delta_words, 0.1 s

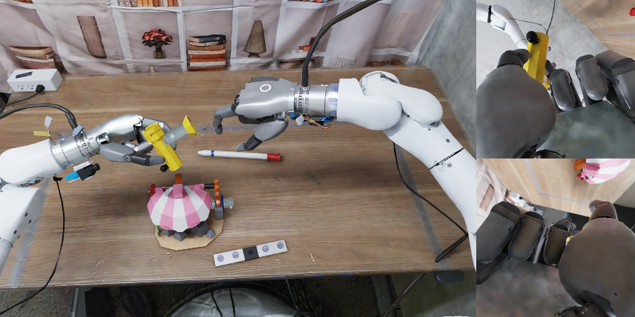R -14 574 447, -45 89 0, 74 37 -56, 40, tips -50 -139 234, -49 -190 235, -14 -138 140, 5 -143 133, 21 -150 124. L -142 577 410, 83 27 -49, 48 10 87, 25, tips -65 151 220, -64 185 220, -32 150 130, -10 154 129, 2 168 110. Camera 875, 0 82 57, 100 0 0

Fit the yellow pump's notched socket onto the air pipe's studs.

R right 0 tipaway 0 open 2i500501500r500500500 L right 25 down 21 away 4 tipaway 5 cw 2 tipleft 2 close 9t500500500i500500500m500500500
